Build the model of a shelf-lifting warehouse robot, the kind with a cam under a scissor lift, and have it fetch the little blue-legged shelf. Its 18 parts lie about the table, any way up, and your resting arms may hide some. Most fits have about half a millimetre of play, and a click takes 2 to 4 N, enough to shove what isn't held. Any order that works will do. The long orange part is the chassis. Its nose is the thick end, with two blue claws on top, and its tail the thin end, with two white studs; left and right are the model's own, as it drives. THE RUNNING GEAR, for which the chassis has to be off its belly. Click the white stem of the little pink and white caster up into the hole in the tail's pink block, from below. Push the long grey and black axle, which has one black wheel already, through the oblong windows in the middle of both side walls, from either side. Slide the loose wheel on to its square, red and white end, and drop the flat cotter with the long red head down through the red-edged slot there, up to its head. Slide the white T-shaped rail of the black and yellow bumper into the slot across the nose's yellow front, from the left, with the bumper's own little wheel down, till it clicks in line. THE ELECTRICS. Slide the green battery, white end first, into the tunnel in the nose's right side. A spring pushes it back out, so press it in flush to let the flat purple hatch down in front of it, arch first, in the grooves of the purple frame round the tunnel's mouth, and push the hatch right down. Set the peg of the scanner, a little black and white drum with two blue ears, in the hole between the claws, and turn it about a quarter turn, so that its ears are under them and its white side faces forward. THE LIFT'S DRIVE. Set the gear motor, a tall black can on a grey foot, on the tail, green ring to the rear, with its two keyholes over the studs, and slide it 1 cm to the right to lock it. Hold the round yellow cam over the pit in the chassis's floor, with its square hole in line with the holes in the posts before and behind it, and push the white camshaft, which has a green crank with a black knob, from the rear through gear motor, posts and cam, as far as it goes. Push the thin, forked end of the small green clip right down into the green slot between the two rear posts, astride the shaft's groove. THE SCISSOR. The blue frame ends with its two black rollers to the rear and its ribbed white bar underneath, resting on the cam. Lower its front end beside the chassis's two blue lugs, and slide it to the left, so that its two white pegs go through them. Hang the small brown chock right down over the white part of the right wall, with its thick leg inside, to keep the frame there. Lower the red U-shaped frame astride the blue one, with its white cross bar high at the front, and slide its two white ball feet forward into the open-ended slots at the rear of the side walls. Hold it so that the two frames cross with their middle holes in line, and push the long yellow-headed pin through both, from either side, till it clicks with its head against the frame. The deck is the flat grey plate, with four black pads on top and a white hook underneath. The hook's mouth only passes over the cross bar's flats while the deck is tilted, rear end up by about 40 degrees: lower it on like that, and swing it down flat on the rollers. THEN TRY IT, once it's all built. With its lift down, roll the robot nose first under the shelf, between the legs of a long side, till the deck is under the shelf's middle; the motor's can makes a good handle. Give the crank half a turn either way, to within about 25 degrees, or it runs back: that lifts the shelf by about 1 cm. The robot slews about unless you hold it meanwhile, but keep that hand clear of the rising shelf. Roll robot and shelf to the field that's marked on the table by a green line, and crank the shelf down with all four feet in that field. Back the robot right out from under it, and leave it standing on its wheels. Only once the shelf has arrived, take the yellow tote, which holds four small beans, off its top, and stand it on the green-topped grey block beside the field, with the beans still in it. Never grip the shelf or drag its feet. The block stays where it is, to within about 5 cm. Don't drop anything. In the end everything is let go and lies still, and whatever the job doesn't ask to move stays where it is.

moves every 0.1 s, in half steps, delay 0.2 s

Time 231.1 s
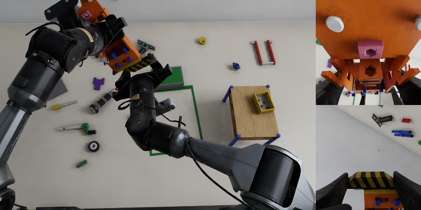C566 R487651350493534594413544477079 L466630357518570569587456523080

R499494497 L497502501
R499496497 L496502500
R497496498 L494502501
R498496499 L494502501
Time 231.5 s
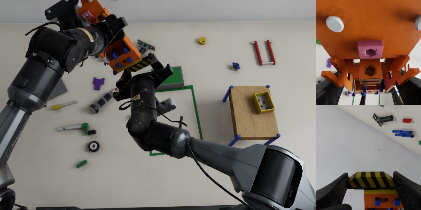C566 R488651350493534594414545477079 L467630357518570569587456522080

L494502501
L494502501
L496502502
L497502501
